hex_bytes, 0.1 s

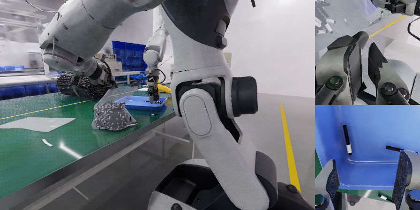R -26 222 906, 0 100 -1, 24 1 97, 53. L -185 91 655, 27 50 82, 17 -86 47, 0. Camera 273, 0 26 96, 100 0 0

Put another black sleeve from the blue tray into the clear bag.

7FD80D80A7E57E9811903800800800800800800FFF
